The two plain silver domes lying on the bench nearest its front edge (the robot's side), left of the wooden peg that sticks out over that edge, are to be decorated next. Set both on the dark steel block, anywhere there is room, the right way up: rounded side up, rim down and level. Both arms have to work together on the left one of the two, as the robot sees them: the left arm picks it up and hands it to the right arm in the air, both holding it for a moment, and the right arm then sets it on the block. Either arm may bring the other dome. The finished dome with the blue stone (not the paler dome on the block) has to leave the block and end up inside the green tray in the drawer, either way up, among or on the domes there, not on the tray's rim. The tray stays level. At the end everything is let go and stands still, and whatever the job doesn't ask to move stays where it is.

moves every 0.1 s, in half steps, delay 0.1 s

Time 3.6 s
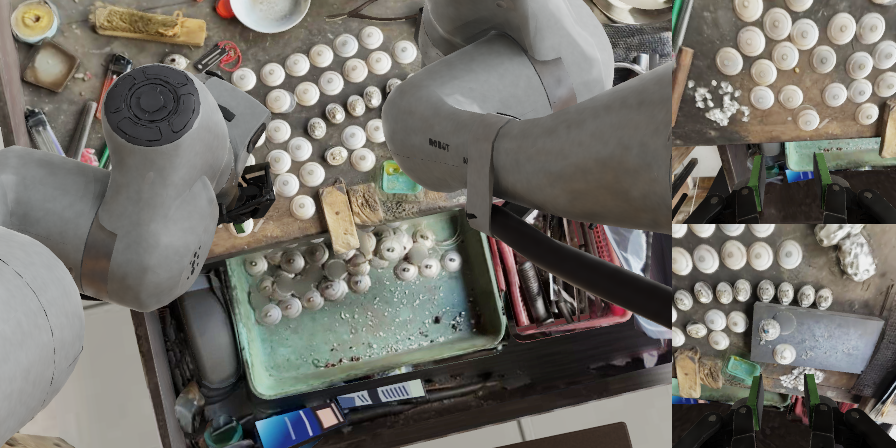C576 R523758342500600499591501541039e568620261 L464762312501600500598499522047e437614234

R471528520 L524530520
R476522517 L521524517
R480518516 L519520517
R482516516 L515518516
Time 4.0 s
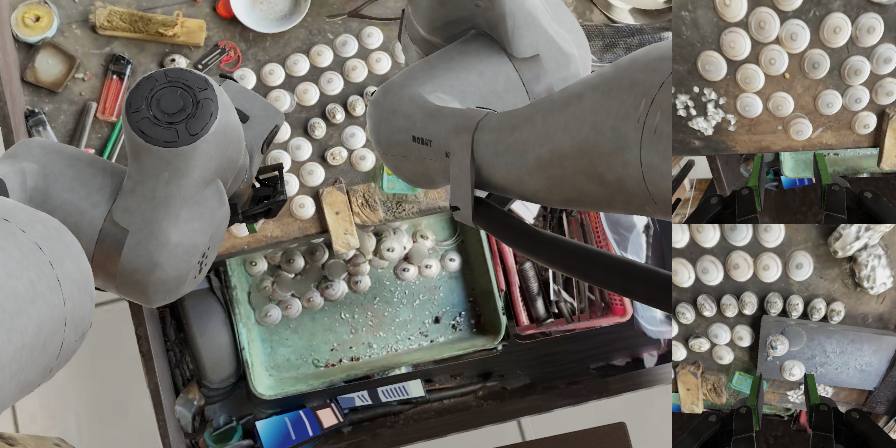C576 R520762344500600498591501541039e566623265 L467766313501600499598499522047e437616240

R482514514 L513516515
R482516514 L513516515
R482516514 L513516515
R487512513 L509514514
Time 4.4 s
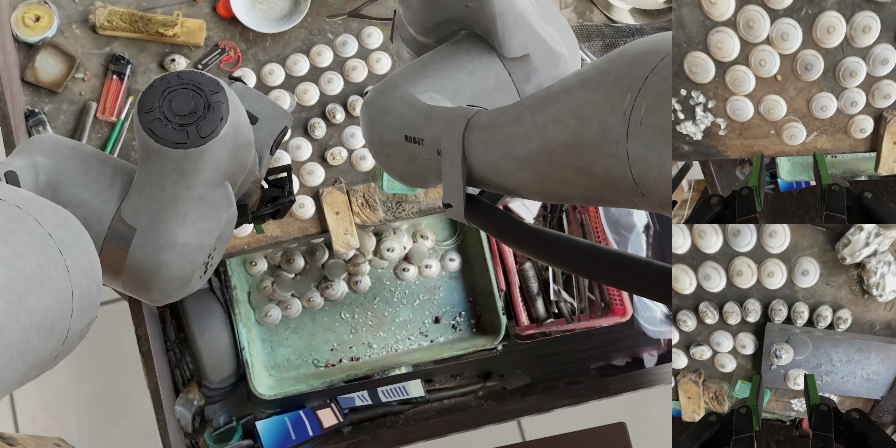C576 R518764345500600498591501541039e565625267 L469768313501600499598499522047e437617243

R489508512 L505510513
R491504510 L503506513
R493500511 L501504513
R494500509 L501502513
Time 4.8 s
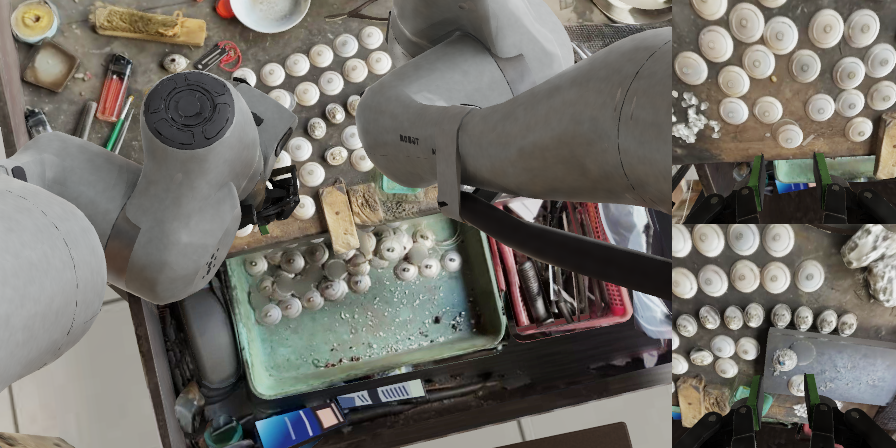C576 R517766345500600498591501541039e564625268 L470770313501600499598499522047e437618244

R496500509 L501502513
R496500509 L501502513
R496500509 L501502513
R496500509 L502502511
R496500509 L503502507
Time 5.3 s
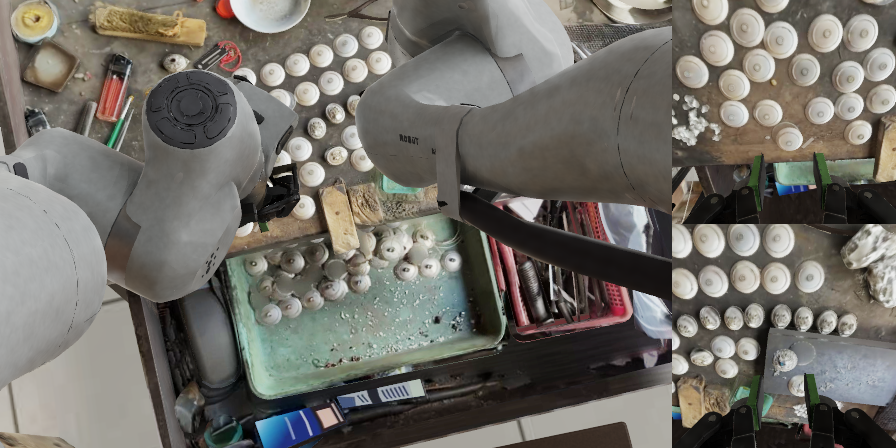C576 R517766345500600498591501541039e564626269 L470770314501600500598499522047e437618245

R494500507
R497500505
hold
hold
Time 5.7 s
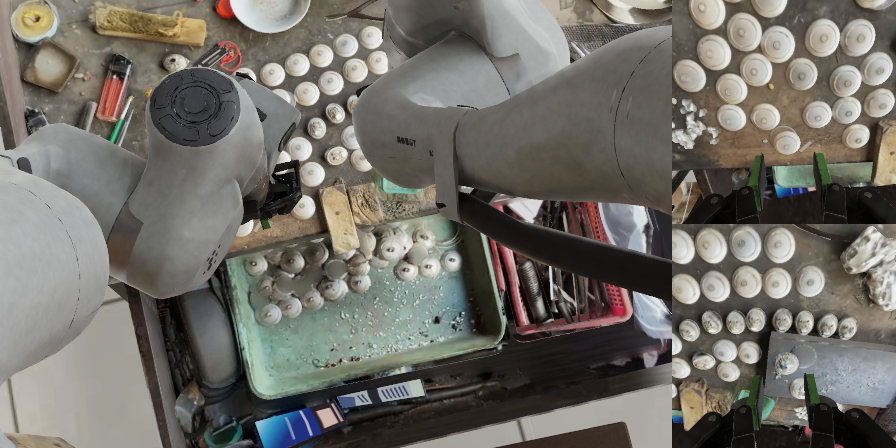C576 R516766346500600499591500541039e564626269 L470770315500600500598499522047e437619245

hold
hold
hold
hold
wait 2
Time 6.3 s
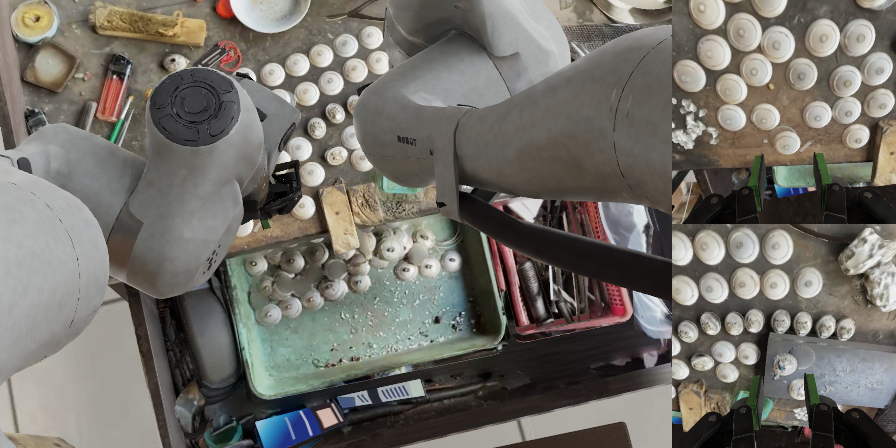C576 R517766346500600500591500541039e564626269 L470770315500600500598500522047e437619246

hold
R502506502 L497502503
R501510506 L496506507
R501518506 L496512507
R501524506 L498520508
R499520504 L501520506
R500518502 L503522505
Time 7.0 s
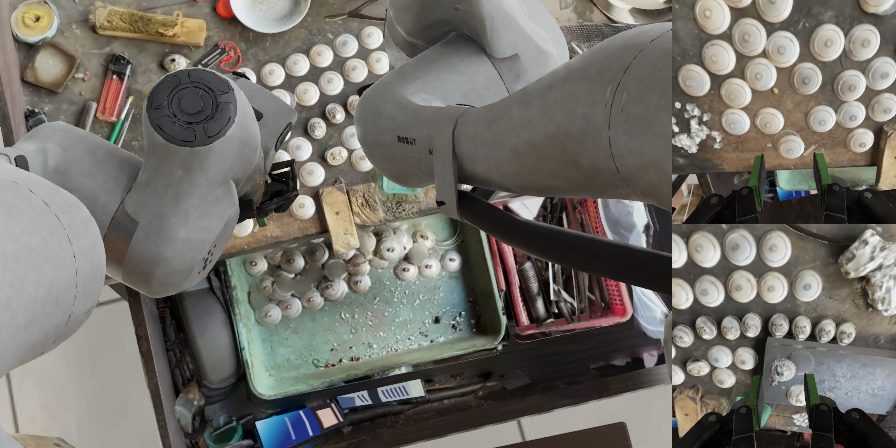C576 R517768347500600500591500541039e563627270 L469771316500600501598500522047e437619246

R500514502 L505522503
R500508500 L505518503
R500506500 L505516503
R500504500 L503514503
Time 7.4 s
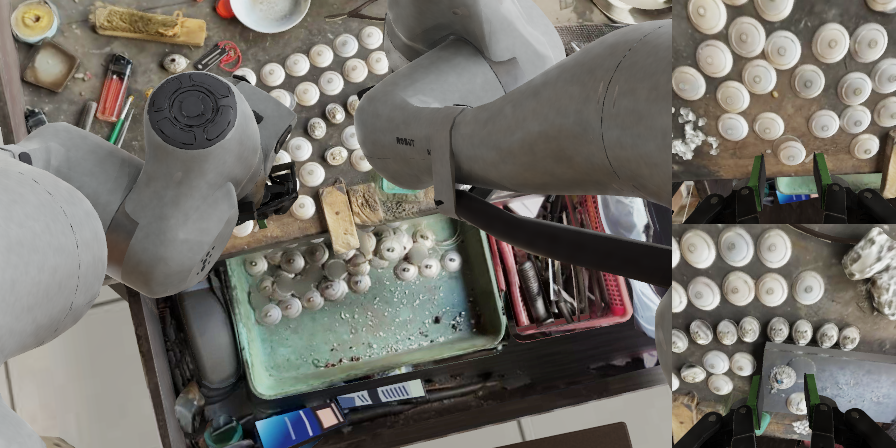C576 R517770347500600500591500541039e563628272 L469774316500600501598500522047e437620249

R500504500 L503512503
R500504500 L503510503
R500506500 L503510503
R500506500 L503510503
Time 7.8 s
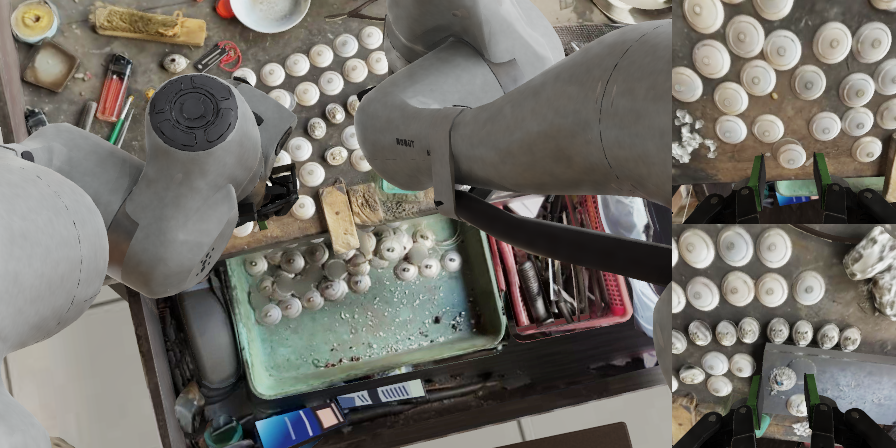C576 R517771347500600500591500541039e563628272 L469775316500600500598500522047e437621250

R500506500 L503510503
R500504500 L503508503
R500504500 L503508503
L503508503
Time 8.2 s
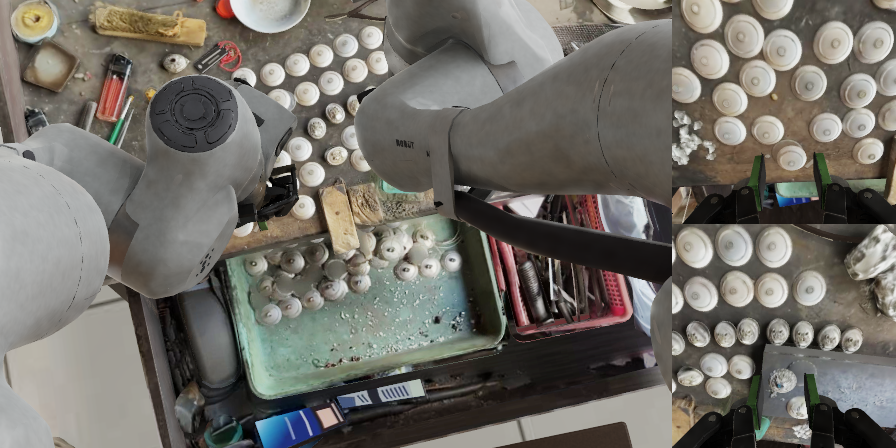C576 R517772347500600500591500541039e563629273 L469775316500600500598500522047e437621250

R500504500 L503510503
R500504500 L503510503
L503510503
L503510503
